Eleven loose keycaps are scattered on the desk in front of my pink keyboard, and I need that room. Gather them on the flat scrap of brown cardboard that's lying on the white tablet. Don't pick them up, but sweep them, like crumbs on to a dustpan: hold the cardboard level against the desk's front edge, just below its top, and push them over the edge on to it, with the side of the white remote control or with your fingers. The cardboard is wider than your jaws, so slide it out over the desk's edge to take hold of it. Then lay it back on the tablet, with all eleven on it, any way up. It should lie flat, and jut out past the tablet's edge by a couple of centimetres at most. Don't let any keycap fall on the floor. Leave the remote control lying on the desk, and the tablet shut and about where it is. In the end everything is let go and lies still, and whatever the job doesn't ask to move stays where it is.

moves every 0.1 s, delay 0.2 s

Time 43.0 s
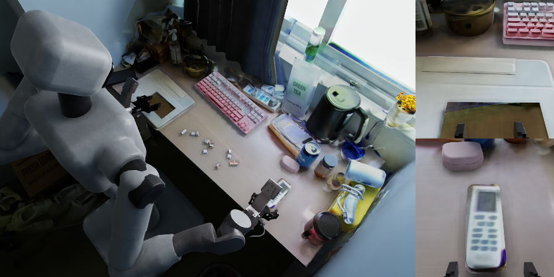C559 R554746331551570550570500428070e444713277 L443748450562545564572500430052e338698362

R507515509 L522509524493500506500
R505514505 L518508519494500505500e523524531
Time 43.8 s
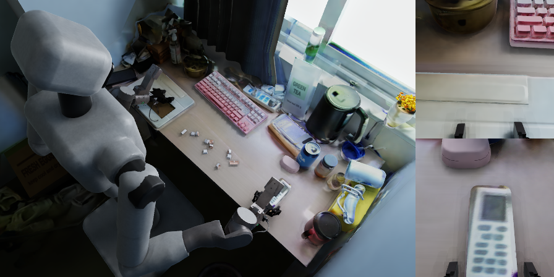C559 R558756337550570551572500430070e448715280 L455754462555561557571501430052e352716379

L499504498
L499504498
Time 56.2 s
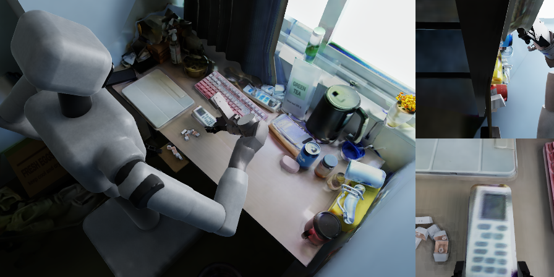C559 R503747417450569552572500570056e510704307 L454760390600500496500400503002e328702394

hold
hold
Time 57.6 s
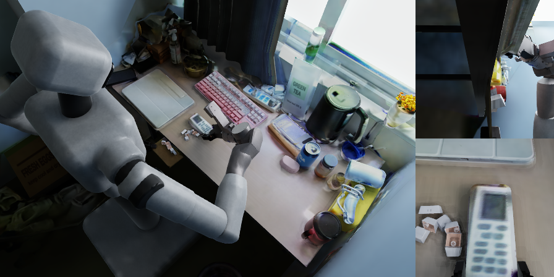C559 R498756412450570551571500570056e511702301 L447760396600500496500400503002e325698397

R475500481
R476499482500499500490e497495479
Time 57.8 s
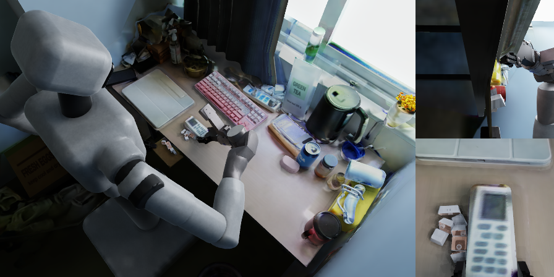C559 R493756409449570550570500571056e510702297 L447760396600500496500400503002e325698397

R479499483e498494482
R481500484
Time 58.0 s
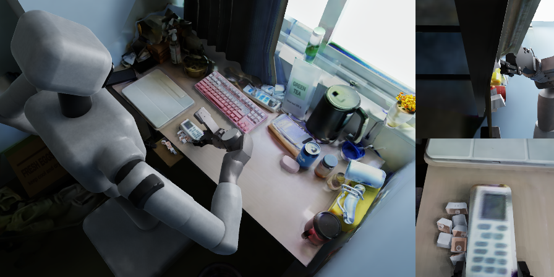C559 R488756405449570550570500571056e509702293 L447760396600500496500400503002e325699398

R482501485
R483501486
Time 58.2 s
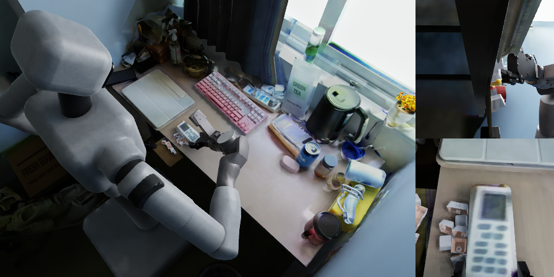C559 R485756402449570550570500571056e509701289 L448760396600500496500400503002e325699398

R485500486500499501490
R486499486
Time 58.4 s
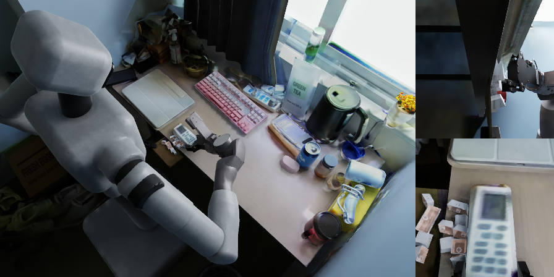C559 R482756399449570550570500572056e508700287 L448760396600500496500400503002e325699398

R488499487
R488499488
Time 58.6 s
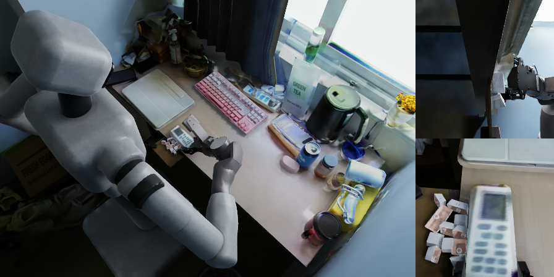C559 R479756397449570549570500572056e507699284 L447760396600500496500400503002e325699398

R493499494
R498498499
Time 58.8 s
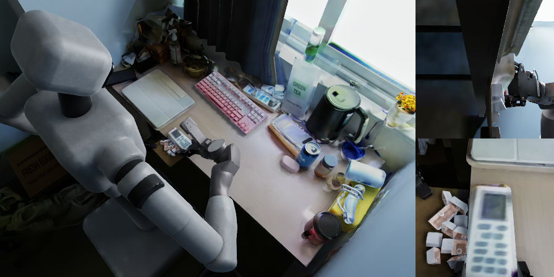C559 R477756394448570549569500572056e507698282 L447760396600500496500400503002e325699398

R509493507501503500490
R518488513501505500490
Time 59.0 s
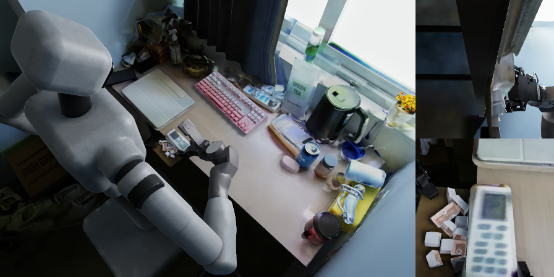C559 R476756393448570549569501572056e507698281 L447760396600500496500400503002e325699398

R520488514501507500490
R517489511500507500490
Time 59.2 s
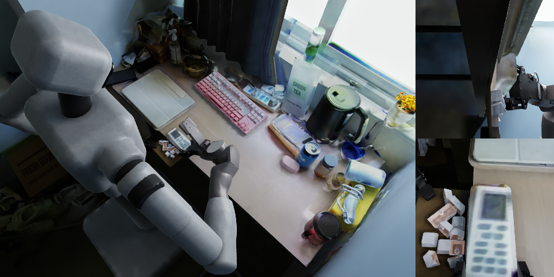C559 R478755394449570551571501570056e507698281 L447760396600500496500400503002e325699398

R509494506500504500490
R502496503e496504500
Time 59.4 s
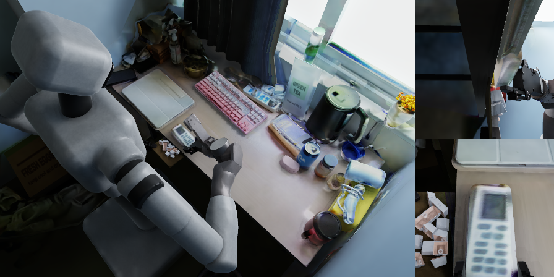C559 R482753397452570553575501567056e507698282 L447760396600500496500400503002e325699398

R499498501e496504500
R498498501
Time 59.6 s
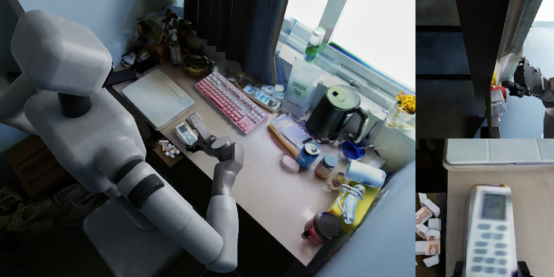C559 R483752398453570554576500565056e507698282 L447760396600500496500400503002e325699398

R499498501
R499498501
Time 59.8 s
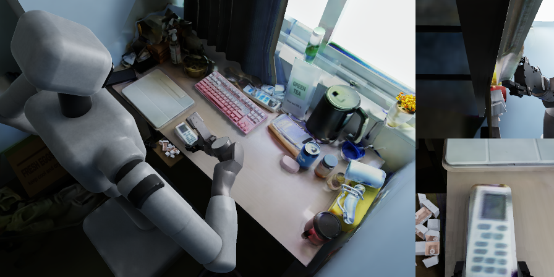C559 R483752398454570554576500565056e506699282 L447760396600500496500400503002e325699398

hold
hold
hold
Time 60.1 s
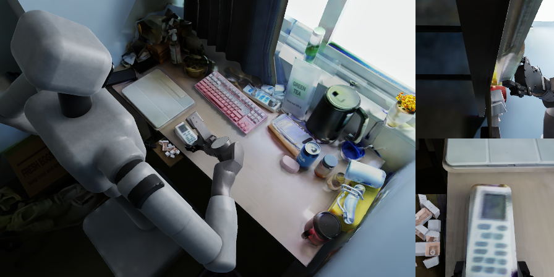C559 R483752398453570554576500565056e506699282 L447760396600500496500400503002e325699398

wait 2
R504500499500504500490 L498499499
R508500498500507500490 L497499498
R517501495500515500490 L494495498
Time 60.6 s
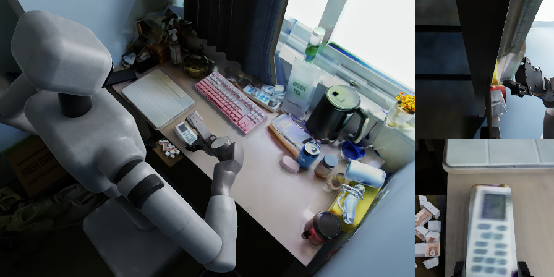C559 R483751398454570555577500564056e506699282 L447760396600500496500400503002e325699398

R524502494500522500490 L492491499
R528503489499526500490 L489486502
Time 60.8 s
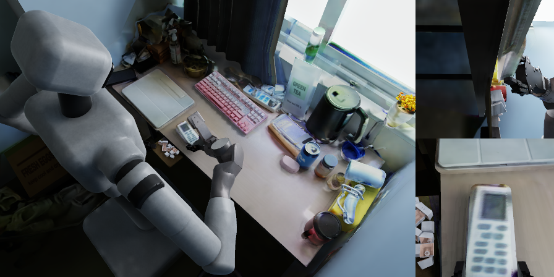C559 R486751398458569559581500558056e505698279 L447760396600500496500400503002e325698398

R530502487499529500490 L487484505
R530502483499530500490 L484484510
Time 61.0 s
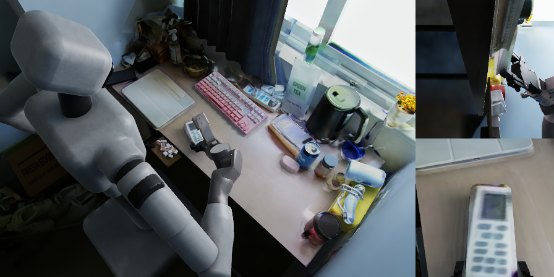C559 R492751398469569565590500543056e502697275 L445758396600500496500400503002e323696398

R528502479499529501490e460507477 L482486514
R526502476500529502490e453510480 L478491521
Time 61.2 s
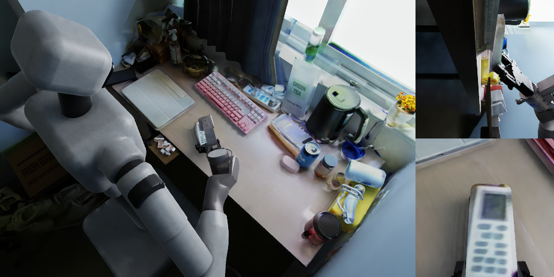C559 R499751395485570570597499522056e497697270 L442755397600500496500400503002e321693400

R527502474500531501490 L475494526
R527503473500530501490 L473498530
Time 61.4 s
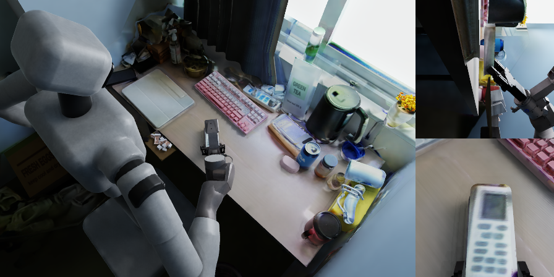C559 R505751392499570572600499502056e489698266 L439752401600500496500400503002e319689402

R526501474500530501490 L473500531501499501499
R528501474500530501490 L477501533501496501499e495489503
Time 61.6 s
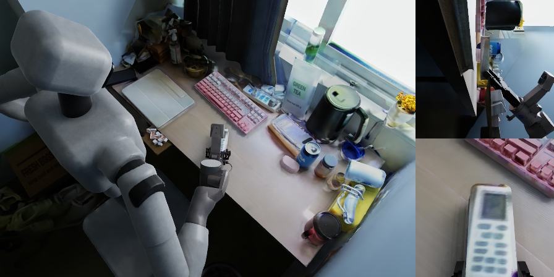C559 R512751387515570570598499480056e480701263 L434751407600499496499400503002e317685406

R527499475501529502490 L481501533502493500499e496493496
R529500472501525501490 L486502535503489500499
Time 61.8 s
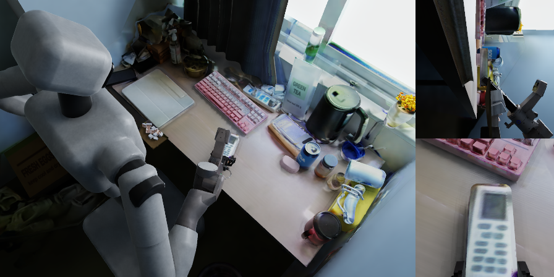C559 R518751381530570565591499459056e470704263 L429751413600500497500400503002e316683408

R531501469501520500490 L490503536503487500499
R533502463500511500490 L493502535503486499499
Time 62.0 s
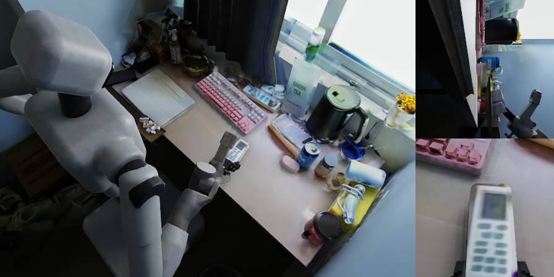C559 R524751376542570558581500442056e461707266 L426751420600499503499400501002e315682407

R535503459500505500490 L493502534503486498499
R538503455e503484482 L495503528503489499499
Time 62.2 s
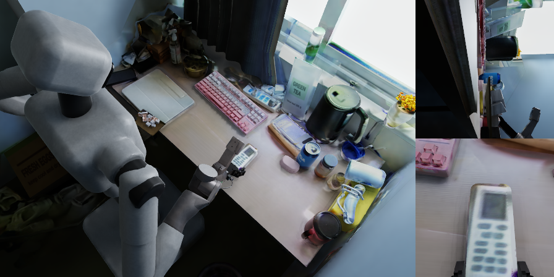C559 R530751370548570554574501433056e456707266 L424752428599499513499400499002e315682405

R537504454e504484483 L497504522502492499499
R538504453 L500505514501495499499
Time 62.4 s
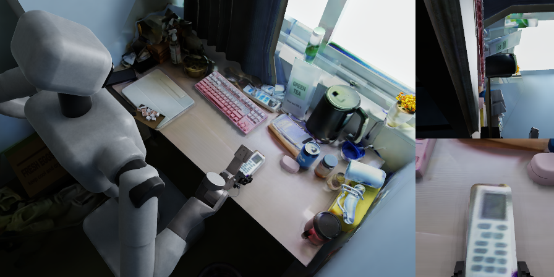C559 R537751362549569553573502431056e456705263 L422752434598498522498400497002e316684403

R537505453 L501506508e504509493
R533506460 L502504503
